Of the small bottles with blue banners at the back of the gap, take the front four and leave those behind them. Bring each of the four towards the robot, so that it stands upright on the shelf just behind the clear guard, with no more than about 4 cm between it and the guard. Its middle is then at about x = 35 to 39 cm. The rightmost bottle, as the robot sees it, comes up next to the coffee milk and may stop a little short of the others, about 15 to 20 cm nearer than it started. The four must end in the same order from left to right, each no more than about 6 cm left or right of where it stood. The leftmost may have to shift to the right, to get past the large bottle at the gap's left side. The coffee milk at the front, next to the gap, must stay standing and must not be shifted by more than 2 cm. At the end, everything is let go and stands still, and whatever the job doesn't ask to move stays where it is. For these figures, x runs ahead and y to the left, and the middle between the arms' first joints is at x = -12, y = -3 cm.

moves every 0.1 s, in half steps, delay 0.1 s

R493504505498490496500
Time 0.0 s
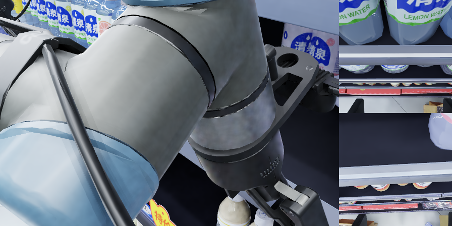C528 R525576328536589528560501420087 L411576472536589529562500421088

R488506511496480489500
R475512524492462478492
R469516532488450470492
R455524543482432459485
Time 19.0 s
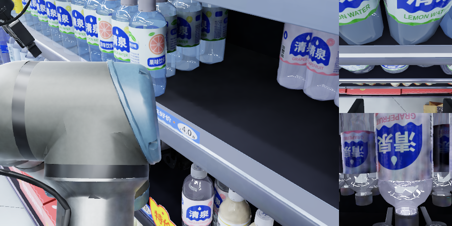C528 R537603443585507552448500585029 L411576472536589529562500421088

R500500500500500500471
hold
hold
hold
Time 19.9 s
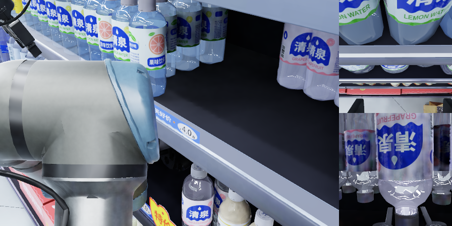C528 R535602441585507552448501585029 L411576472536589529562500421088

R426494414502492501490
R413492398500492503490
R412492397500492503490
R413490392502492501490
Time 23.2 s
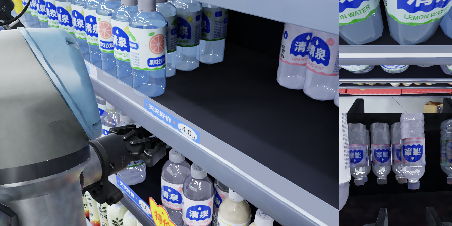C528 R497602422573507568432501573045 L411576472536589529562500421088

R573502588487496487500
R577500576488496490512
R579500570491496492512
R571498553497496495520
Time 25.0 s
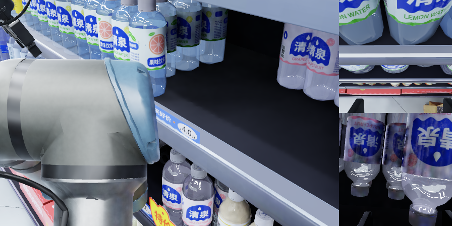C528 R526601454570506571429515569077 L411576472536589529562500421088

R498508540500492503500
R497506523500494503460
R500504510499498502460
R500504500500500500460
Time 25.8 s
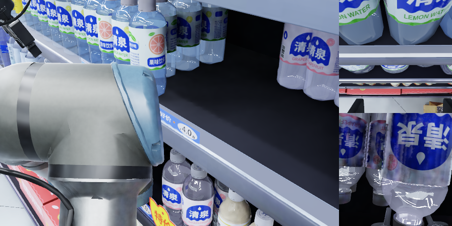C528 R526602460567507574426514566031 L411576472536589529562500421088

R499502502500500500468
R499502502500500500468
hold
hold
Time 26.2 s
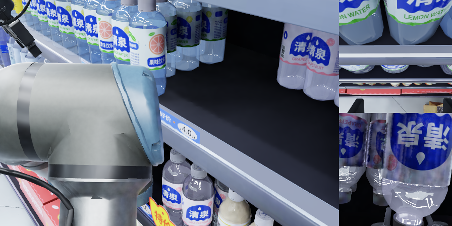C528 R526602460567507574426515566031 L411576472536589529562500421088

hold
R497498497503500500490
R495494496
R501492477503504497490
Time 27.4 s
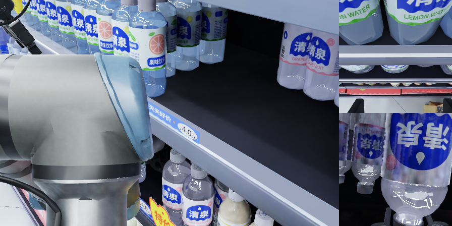C528 R520602447570506571429516569031 L411576472536589529562500421088

R430492453
R422492434502498501490
R414490419500496503490
R416490413
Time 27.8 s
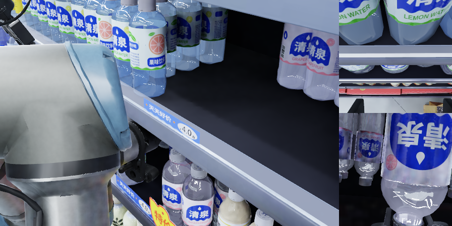C528 R506602437570507572428515568031 L411576472536589529562500421088

R422488418
R444496442502498501490
R462500458
R484508482
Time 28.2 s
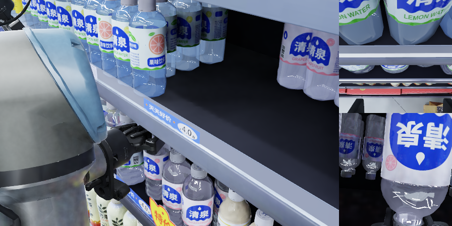C528 R494601424568508573427515567031 L411576472536589529562500421088

R492508491
R501506498
hold
hold
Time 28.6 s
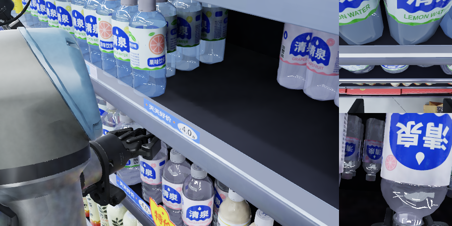C528 R492602422568507573427514567031 L411576472536589529562500421088

hold
R500500500500500500515
R500500500500500500515
R493500489503500505515
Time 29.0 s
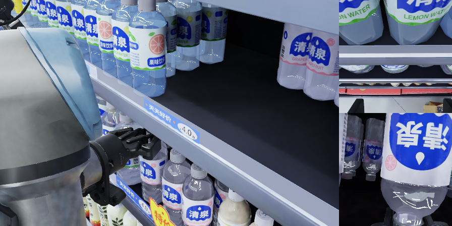C528 R492602422568507573427514567034 L411576472536589529562500421088

R487500481507498511510
R470498457509496518500
R460498444511496522500
R446496424505494519500
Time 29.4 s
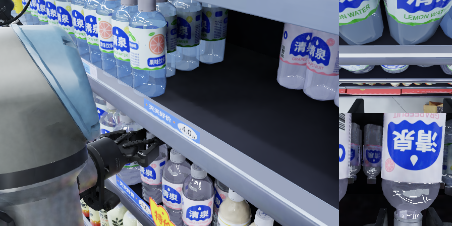C528 R489603417566510574425506566046 L411576472536589529562500421088

R442496419497492516500
R450494428494492508500
R462494446495494506500
R480496474
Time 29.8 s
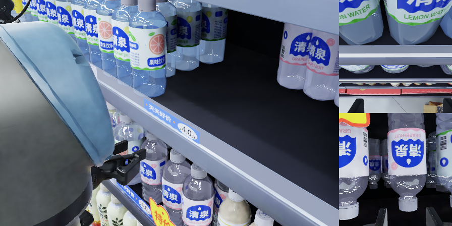C528 R479603404562516577422501563046 L411576472536589529562500421088

R492496488
hold
hold
hold
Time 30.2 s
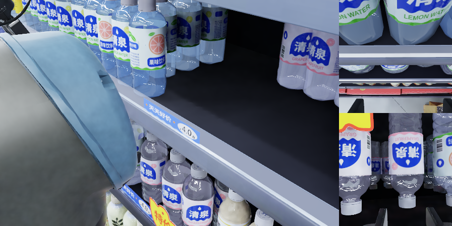C528 R478602402561518577422500562046 L411576472536589529562500421088

hold
hold
hold
hold
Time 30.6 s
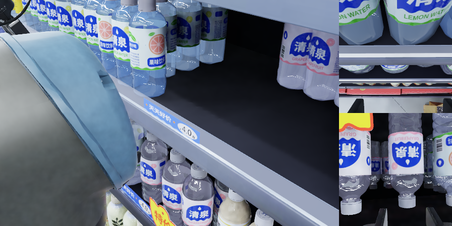C528 R478602402561518577422500562046 L411576472536589529562500421088

hold
hold
hold
hold
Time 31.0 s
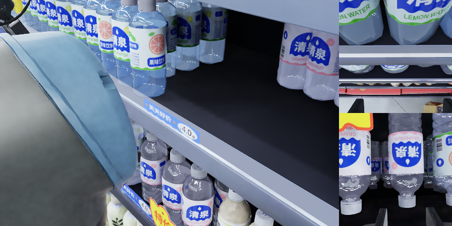C528 R478602402561518577422500562046 L411576472536589529562500421088

hold
hold
hold
hold
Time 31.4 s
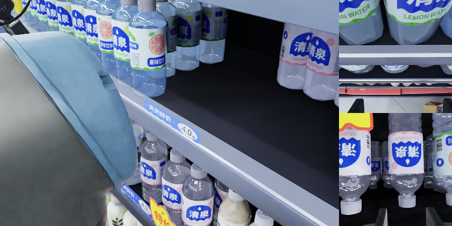C528 R478602402561518577422500562046 L411576472536589529562500421088

done
